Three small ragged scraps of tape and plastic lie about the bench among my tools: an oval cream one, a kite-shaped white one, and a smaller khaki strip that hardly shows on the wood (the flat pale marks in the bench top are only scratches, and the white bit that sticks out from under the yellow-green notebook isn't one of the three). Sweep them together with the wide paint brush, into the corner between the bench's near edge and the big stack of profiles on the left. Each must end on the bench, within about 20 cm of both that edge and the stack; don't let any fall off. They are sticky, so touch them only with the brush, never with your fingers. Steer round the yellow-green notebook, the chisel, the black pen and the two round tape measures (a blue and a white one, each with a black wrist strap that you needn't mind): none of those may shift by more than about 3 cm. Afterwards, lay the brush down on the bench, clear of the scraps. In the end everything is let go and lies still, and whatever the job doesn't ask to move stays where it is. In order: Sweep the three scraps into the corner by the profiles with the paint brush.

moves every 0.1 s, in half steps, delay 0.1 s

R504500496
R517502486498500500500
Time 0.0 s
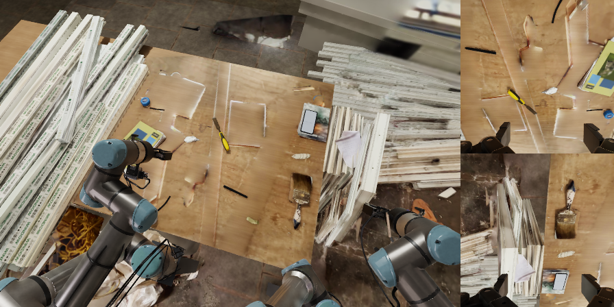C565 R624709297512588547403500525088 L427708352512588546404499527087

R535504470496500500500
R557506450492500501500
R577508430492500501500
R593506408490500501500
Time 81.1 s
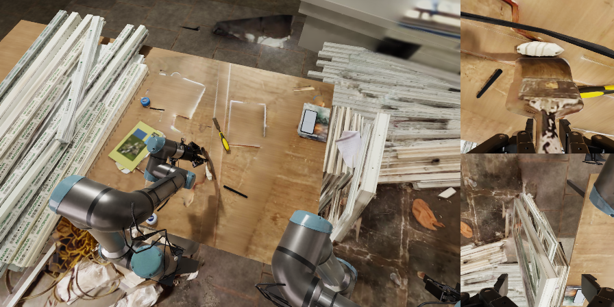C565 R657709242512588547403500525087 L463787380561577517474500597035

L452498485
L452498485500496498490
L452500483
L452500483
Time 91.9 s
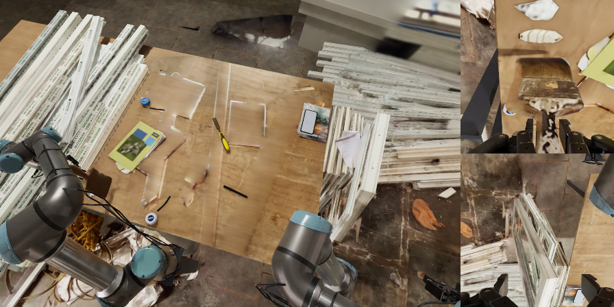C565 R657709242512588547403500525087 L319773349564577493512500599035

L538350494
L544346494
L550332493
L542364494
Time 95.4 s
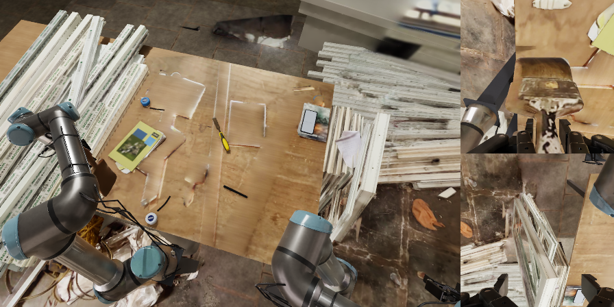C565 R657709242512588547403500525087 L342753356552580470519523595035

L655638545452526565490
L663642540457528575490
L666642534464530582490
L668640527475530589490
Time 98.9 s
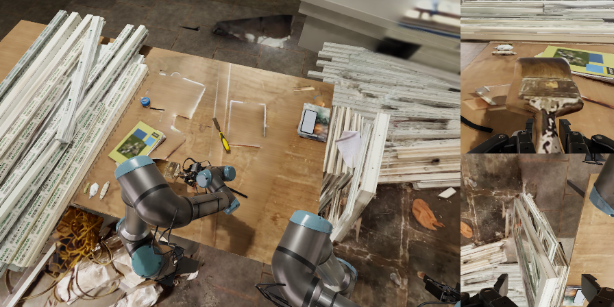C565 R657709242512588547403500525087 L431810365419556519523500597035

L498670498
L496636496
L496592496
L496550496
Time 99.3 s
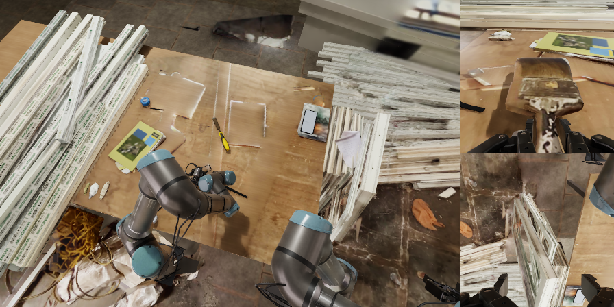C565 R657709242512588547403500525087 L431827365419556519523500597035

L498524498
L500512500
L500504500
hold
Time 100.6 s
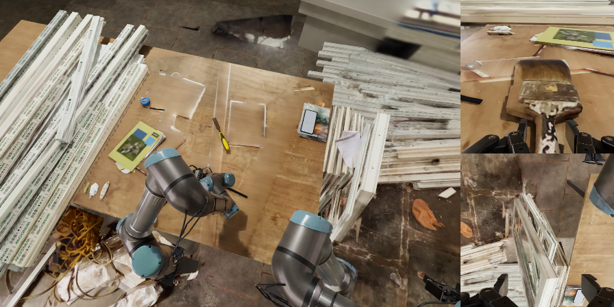C565 R657709242512588547403500525087 L430832365419556519523501597052

hold
hold
hold
hold
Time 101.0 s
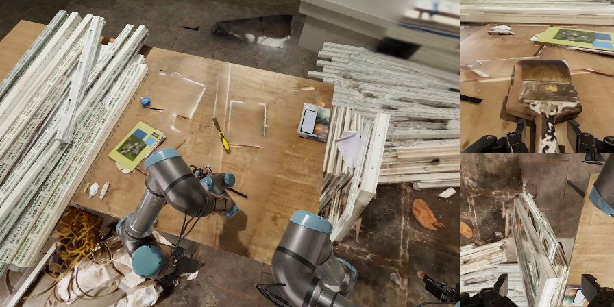C565 R657709242512588547403500525087 L430832365419556519523500597054

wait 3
L510476499498500500534
L520450496498500500534
L539408492498500500534
L557374488500500500534
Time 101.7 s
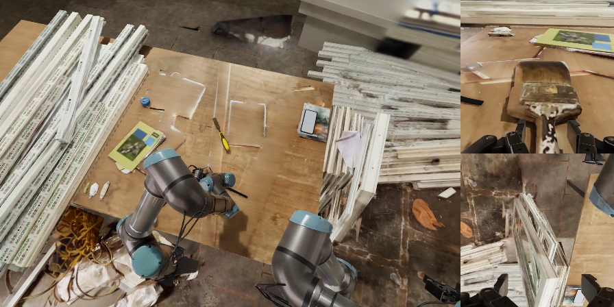C565 R657709242512588547403500525087 L431830364419556519523500597059

L571350485500500500523
L581336482500500500509
L565370485
L567368483
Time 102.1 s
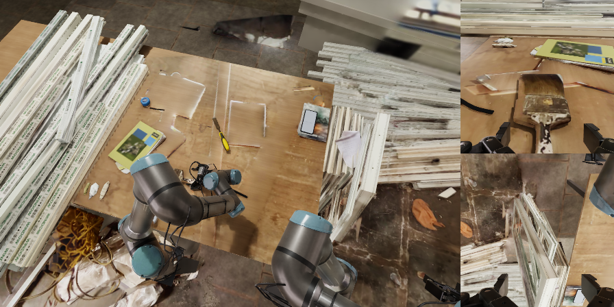C565 R657709242512588547403500525087 L439814363419556519523500597087

L571366483
L557396486
L541424490
L525454493
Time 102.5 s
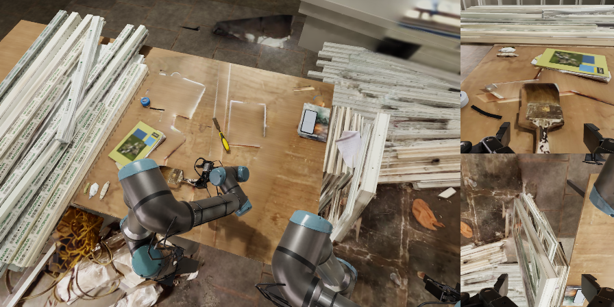C565 R657709242512588547403500525087 L446799361419556519523501597087

L514476497
L508488499
L504494500
hold
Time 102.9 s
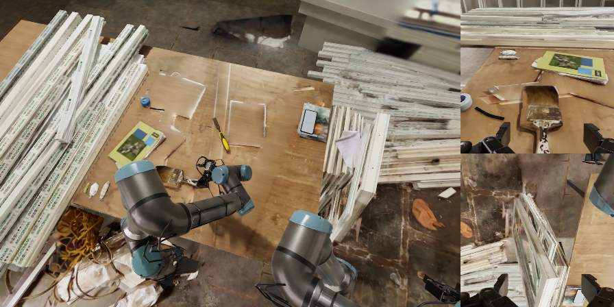C565 R657709242512588547403500525087 L448795360419556519523501597087

hold
hold
hold
hold
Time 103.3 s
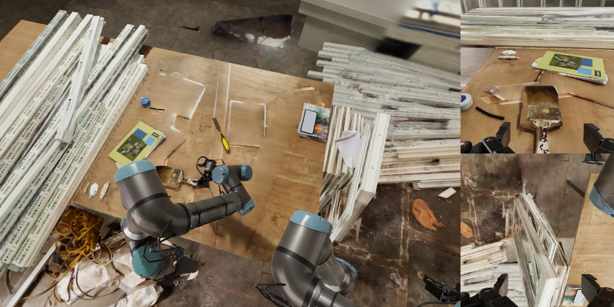C565 R657709242512588547403500525087 L449794360419556519523500597087

hold
hold
hold
hold
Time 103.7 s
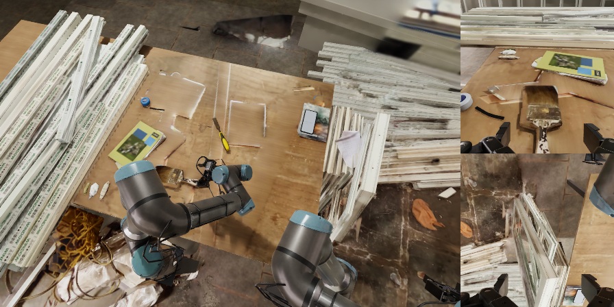C565 R657709242512588547403500525087 L449794361419556519523500597087

hold
hold
hold
hold
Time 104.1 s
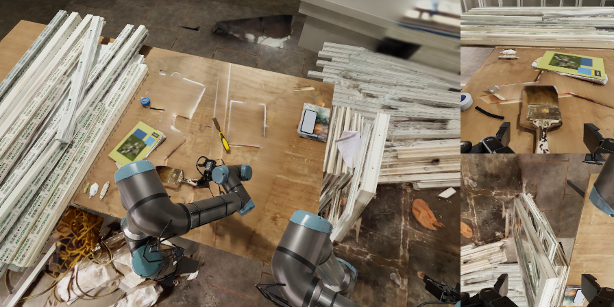C565 R657709242512588547403500525087 L449795360419556519523500597087

hold
hold
hold
hold
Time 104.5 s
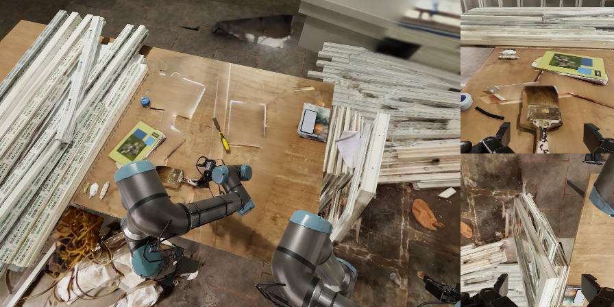C565 R657709242512588547403500525087 L449795360419556519523500597087

done
